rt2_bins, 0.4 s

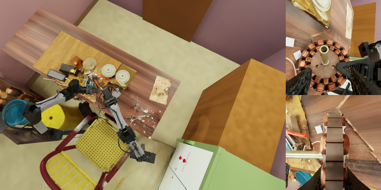R 403 -21 99, 26 39 -88, -49 -73 -47, 24. L 433 82 127, 32 -85 -43, -2 -46 89, 55. Camera 202 -363 1273, 24 5 -97, 23 -97 0

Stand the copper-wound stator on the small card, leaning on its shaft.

0 126 129 130 118 122 121 255 121 147 156 128 127 129 105
